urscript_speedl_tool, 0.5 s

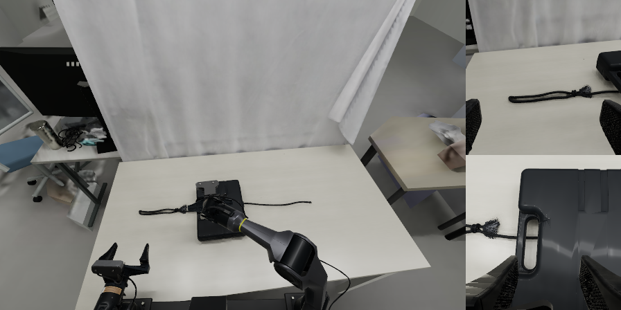R -82 762 404, -14 84 53, 98 5 18, 52. L -338 755 230, -2 25 97, 100 7 0, 100. Camera 939, 1 76 66, 100 -1 0

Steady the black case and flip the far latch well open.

speedl(in_tool([-0.038, -0.061, 0.059, -0.07, -0.05, 0.01]), a=5) # right
rq_move(141) # right
speedl(in_tool([0.000, 0.000, 0.000, 0.00, 0.00, 0.00]), a=5) # left
rq_move(0) # left
